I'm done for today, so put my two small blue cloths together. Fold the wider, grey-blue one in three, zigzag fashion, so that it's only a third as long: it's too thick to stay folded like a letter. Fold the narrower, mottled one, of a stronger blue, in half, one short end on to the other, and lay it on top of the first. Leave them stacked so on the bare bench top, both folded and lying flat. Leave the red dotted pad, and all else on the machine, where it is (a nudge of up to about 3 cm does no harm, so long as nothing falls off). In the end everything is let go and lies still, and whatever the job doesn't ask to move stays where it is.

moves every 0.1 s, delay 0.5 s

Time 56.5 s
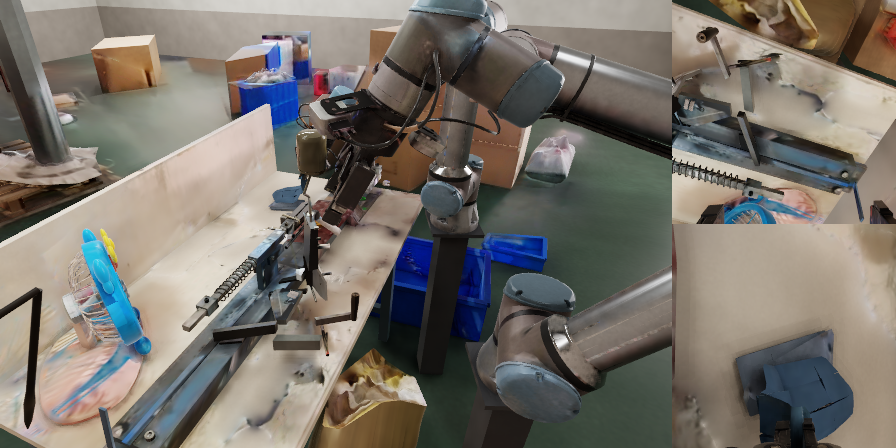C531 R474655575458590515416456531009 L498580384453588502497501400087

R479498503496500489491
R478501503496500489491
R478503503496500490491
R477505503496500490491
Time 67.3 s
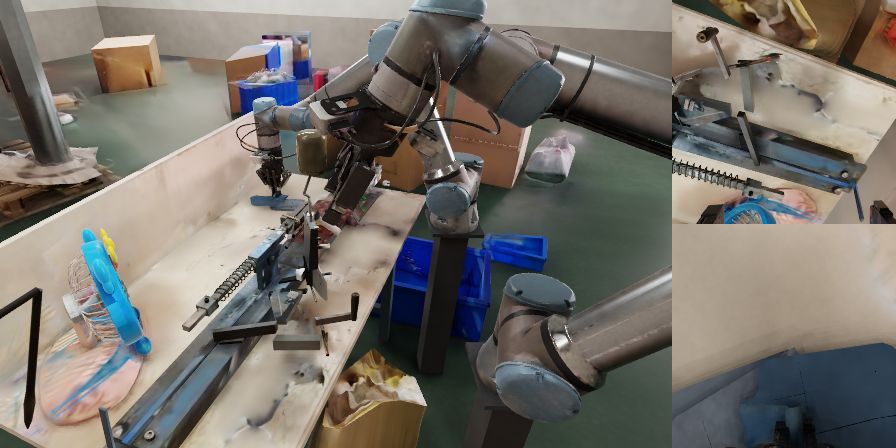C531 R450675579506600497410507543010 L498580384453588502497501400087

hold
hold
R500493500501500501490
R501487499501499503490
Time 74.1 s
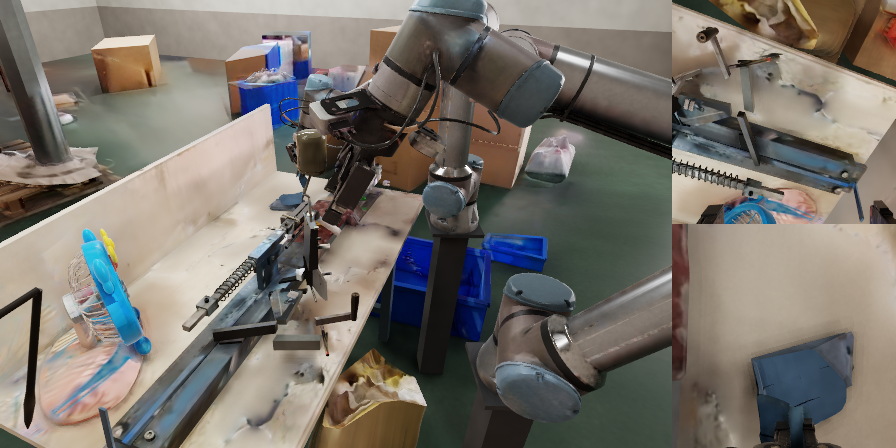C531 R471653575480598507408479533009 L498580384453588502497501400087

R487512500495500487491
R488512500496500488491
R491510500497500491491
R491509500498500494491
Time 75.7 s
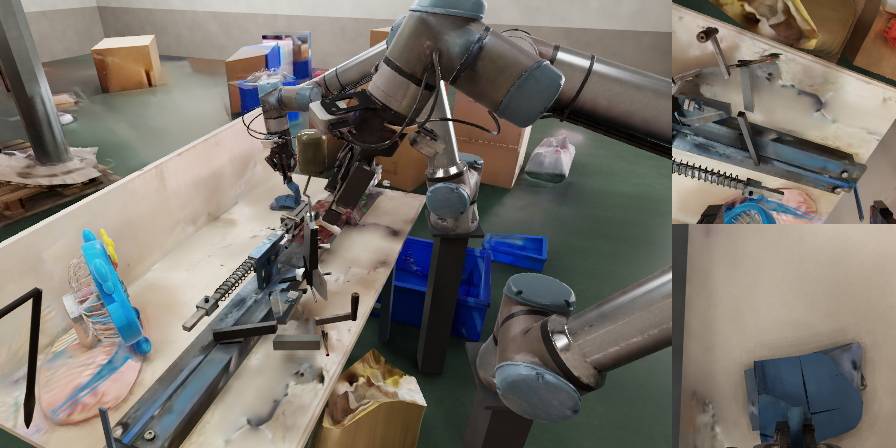C531 R461660576513599495407514533009 L498580384453588502497501400087

R495503500
R496503500
R496503500
R496503500
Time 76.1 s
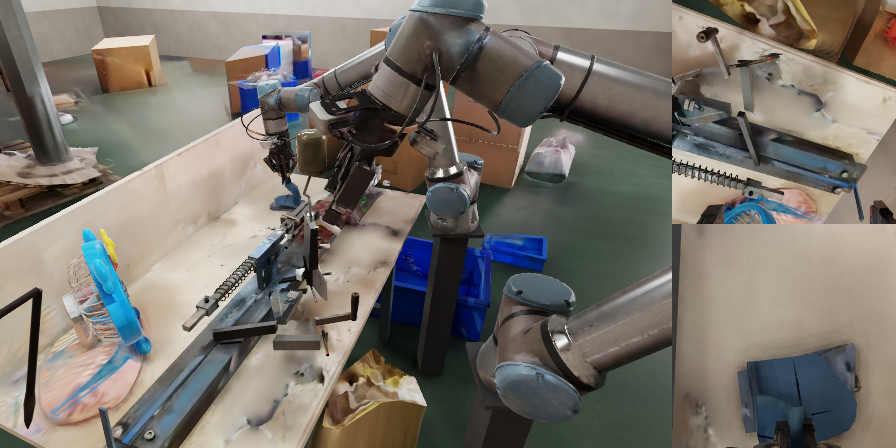C531 R459661576512599495407513533009 L498580384453588502497501400087

R495503500
R495503500
R495503500
R496503500
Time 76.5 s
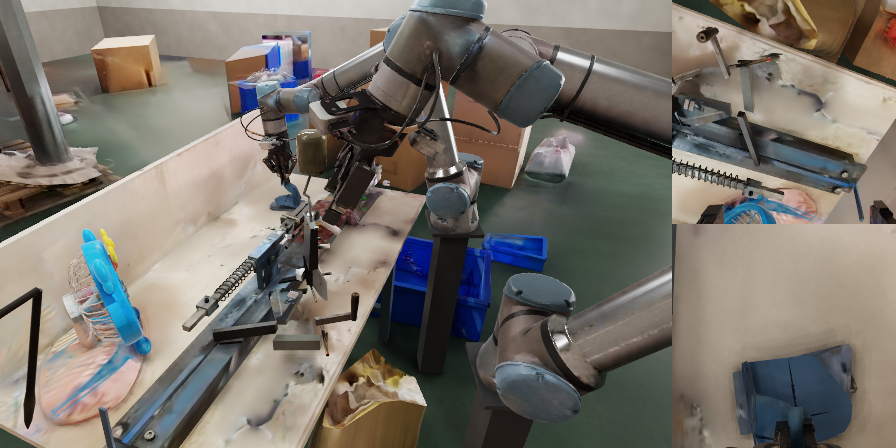C531 R458661577512599495407513533009 L498580384453588502497501400087

R497502500
R497502500
R498501499
hold
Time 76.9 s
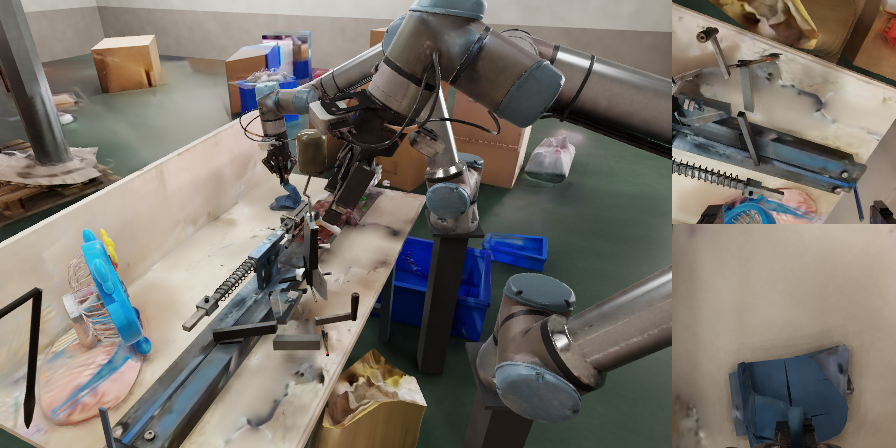C531 R458662577512599495407513533009 L498580384453588502497501400087

hold
hold
hold
hold
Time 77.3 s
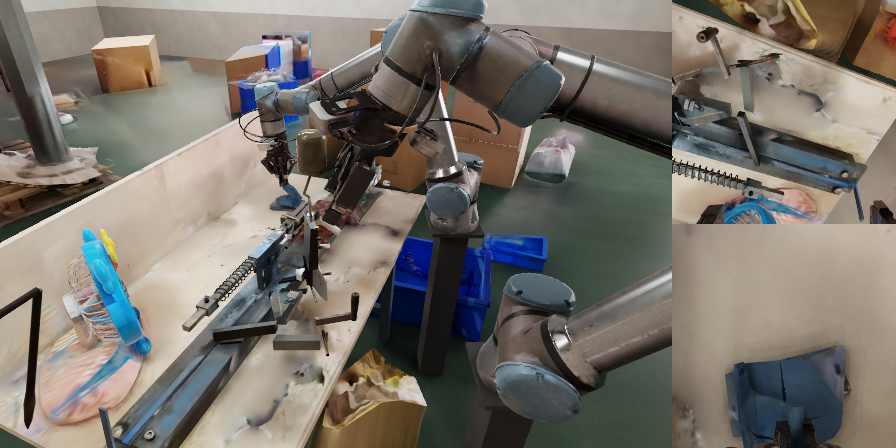C531 R457662577512599495407513533009 L498580384453588502497501400087

hold
hold
R496504501501500502491
R492508502502500503491
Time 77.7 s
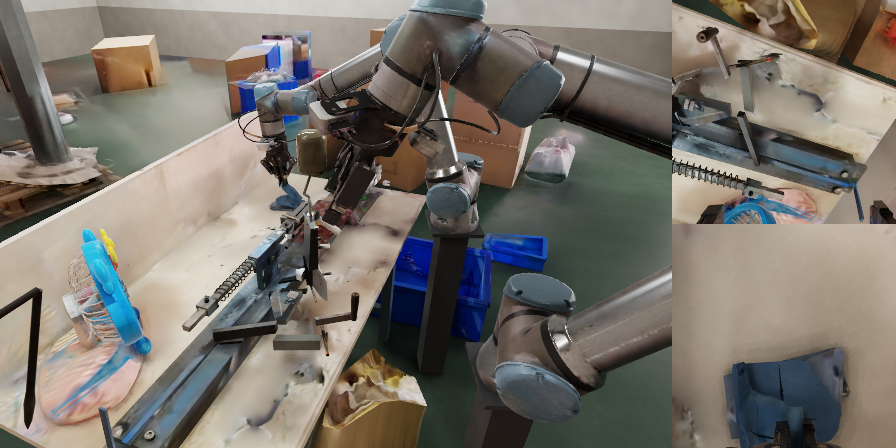C531 R457663577512599495407513533009 L498580384453588502497501400087

R488513503502500505491
R486516502502500505491
R487519502502500506491
R488520502502500507491
R489521502503500507491
R491520502503500507491
R494515501502500505517
R496510501501500504517
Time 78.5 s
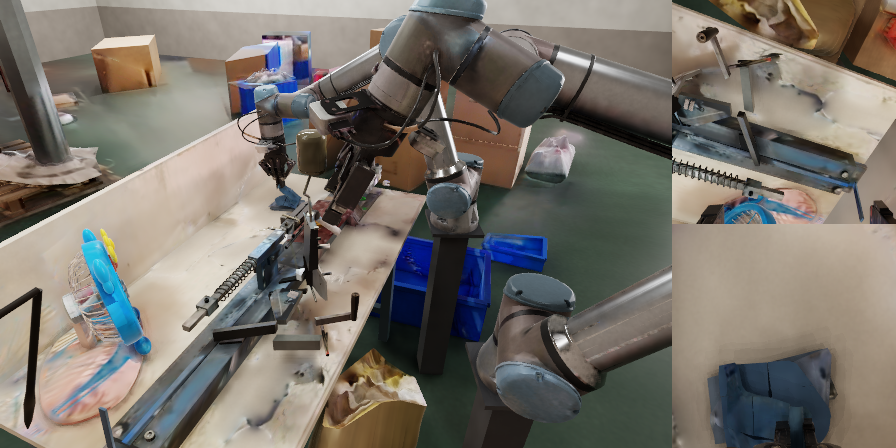C531 R454665577508600497406509533009 L498580384453588502497501400087

R498506500501500502517
R500503500500500501517
R500502500500500500510
hold
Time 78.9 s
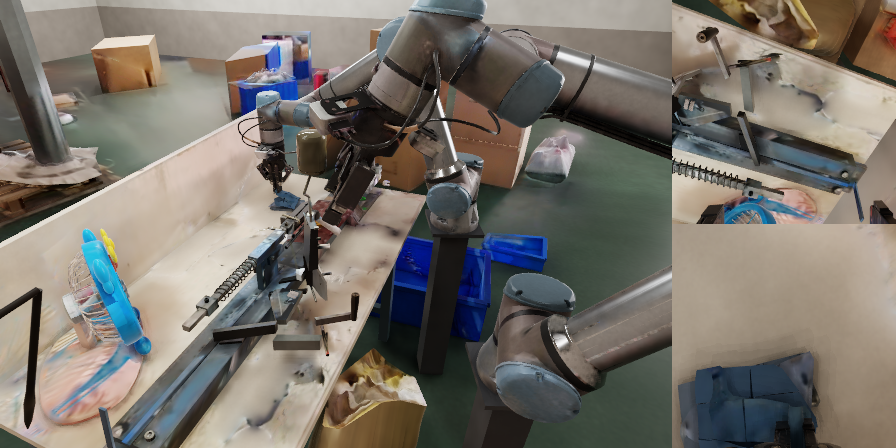C531 R451670578503600499406503533009 L498580384453588502497501400087

hold
hold
hold
hold
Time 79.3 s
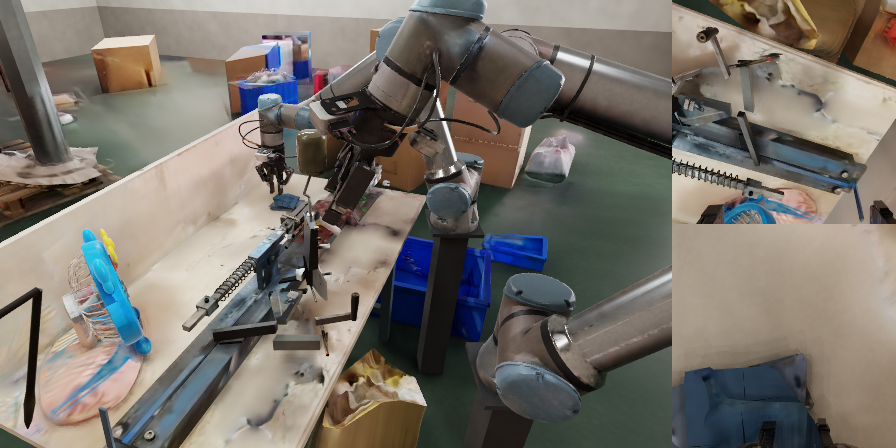C531 R450671578500600500406500533026 L498580384453588502497501400087

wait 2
R500494500500500500540
R500488500500500500540
R500482500500500501540
R499476501500500501540
R499474501500500501540
R499473501500500501534
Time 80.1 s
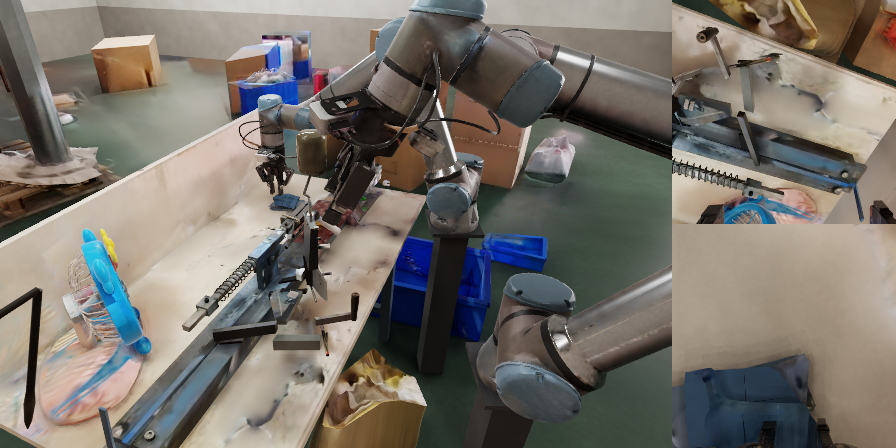C531 R450672578501600500406501533026 L498580384453588502497501400087

R499475501501500501522
R500481500501500500522
R500487500501500500513
R500492500
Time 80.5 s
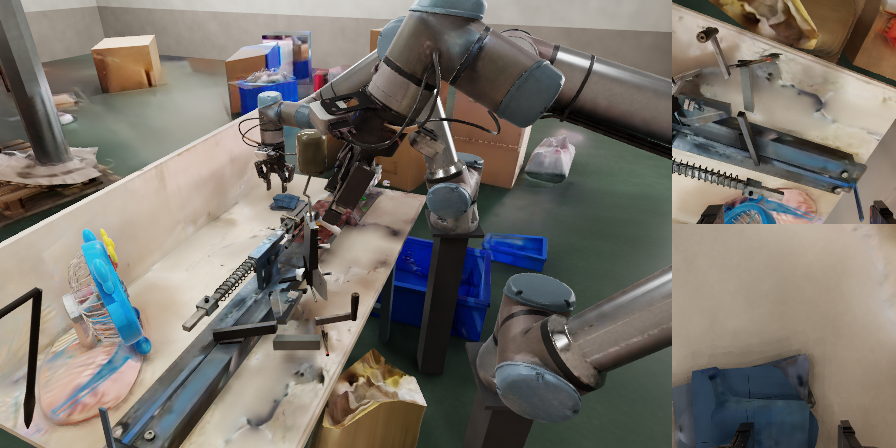C531 R450669577501600499406501533060 L498580384453588502497501400087

R499495500
R499496500
R499497500
R499497500
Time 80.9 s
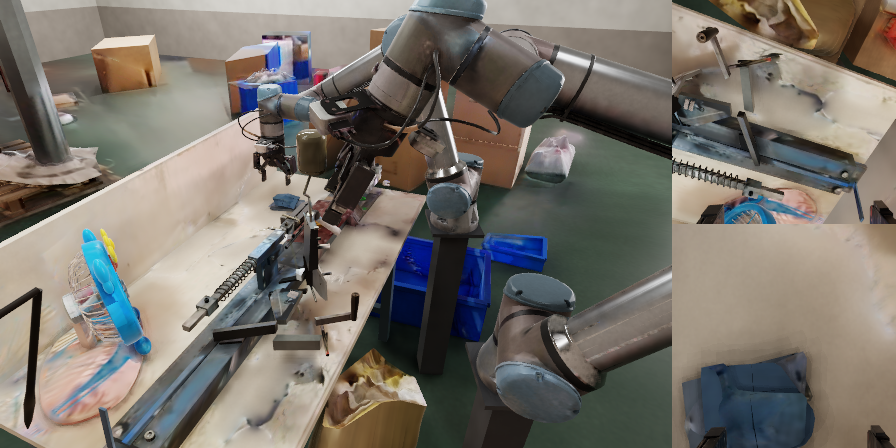C531 R450663578500600499406501533086 L498580384453588502497501400087

hold
hold
hold
R509486500
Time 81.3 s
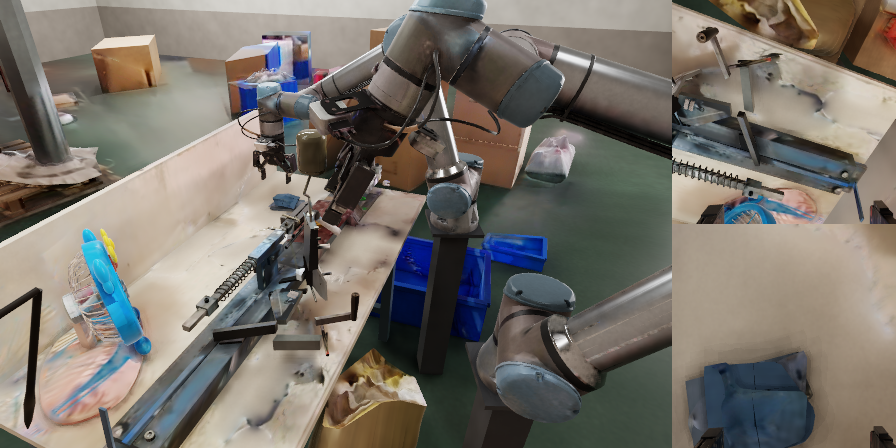C531 R450662578501600500406501533087 L498580384453588502497501400087

R528457498
R549430495
R556426493
R546441494
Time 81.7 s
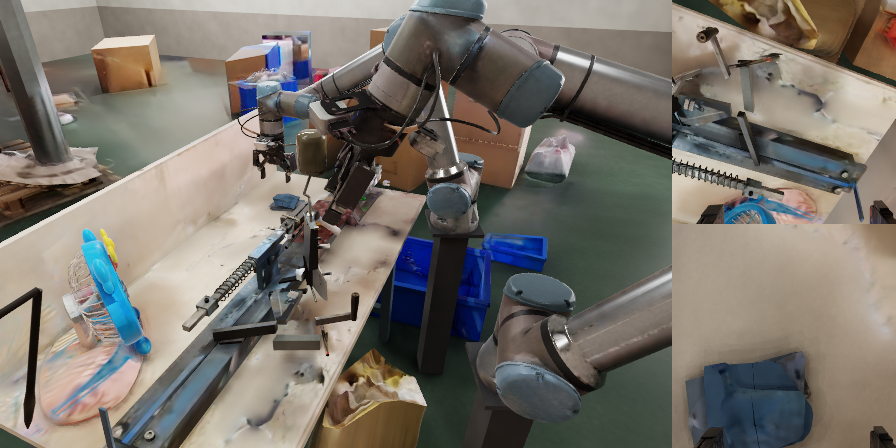C531 R450661578500600500406500533087 L498580384453588502497501400087

R532462495
R519481497
R510492499
R505497499
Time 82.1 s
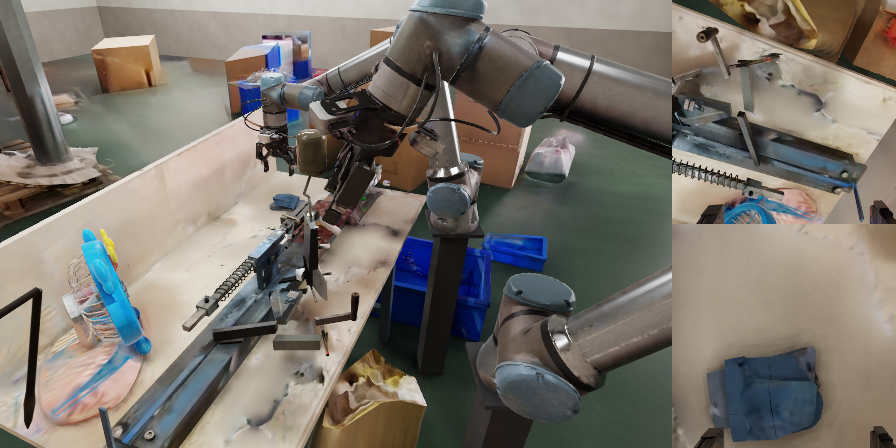C531 R455653577500600500406500533087 L498580384453588502497501400087

R503500500
hold
R499502500
R499502500
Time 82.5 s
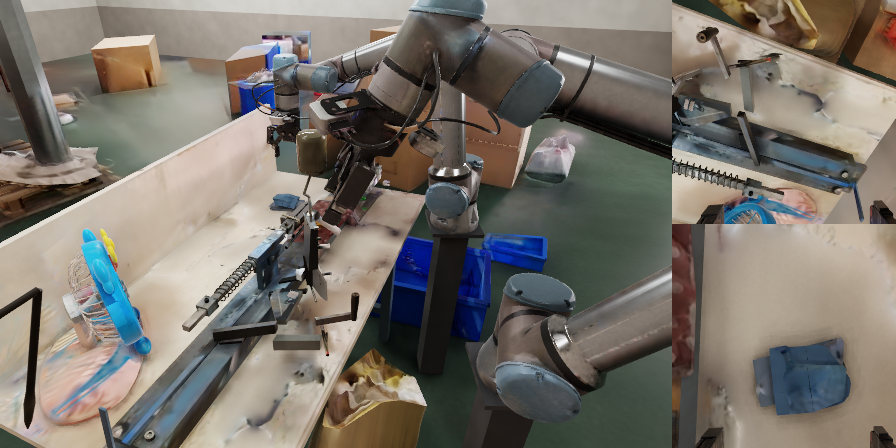C531 R464641576500600500406500533087 L498580384453588502497501400087

R498502500
R498502500
R498502500
hold
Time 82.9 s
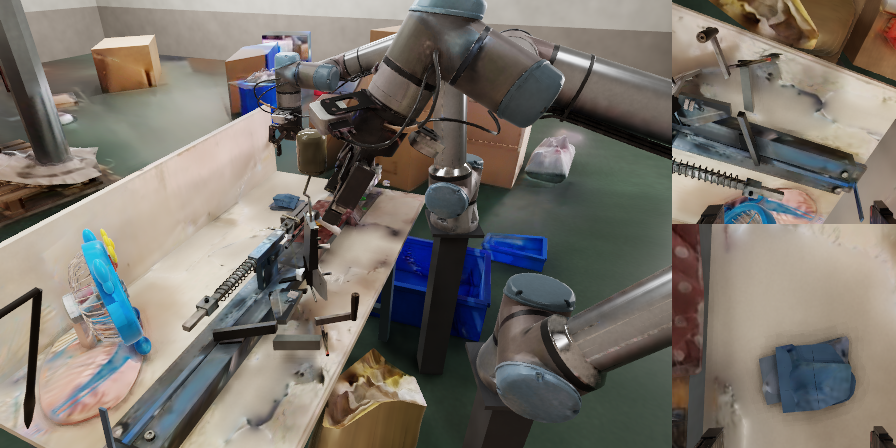C531 R465640576500600500406500533087 L498580384453588502497501400087

hold
hold
hold
hold
hold
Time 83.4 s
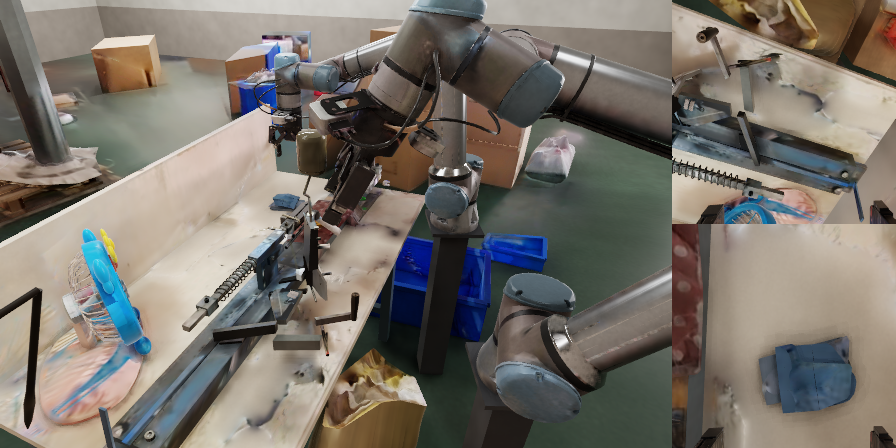C531 R465641576501600500406500533087 L498580384453588502497501400087

hold
hold
hold
hold
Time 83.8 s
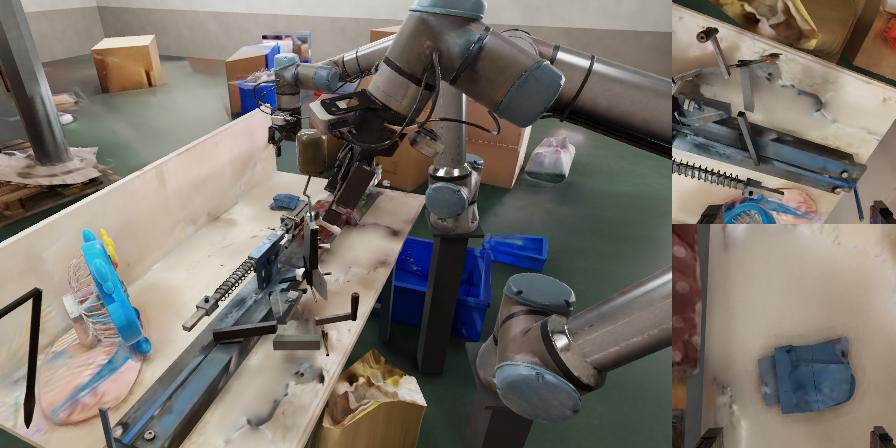C531 R465641576500600500406500533087 L498580384453588502497501400087

hold
hold
hold
hold
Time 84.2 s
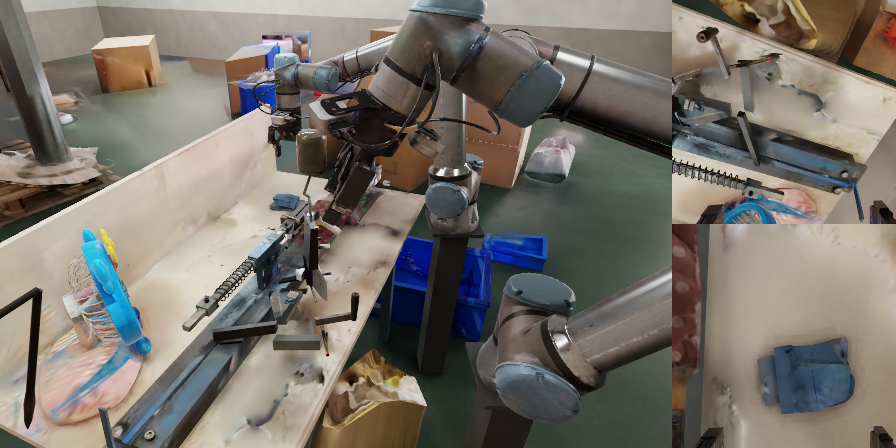C531 R465641576500600500406500533087 L498580384453588502497501400087

hold
hold
hold
hold
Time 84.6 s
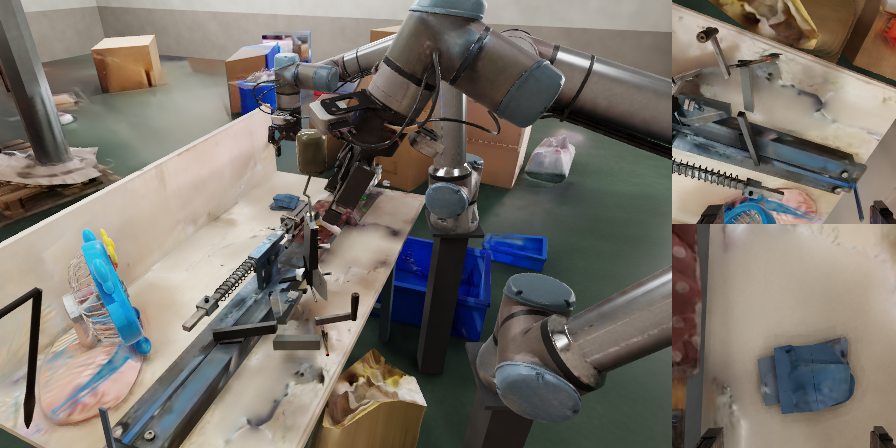C531 R465641576500600500406500533087 L498580384453588502497501400087

done
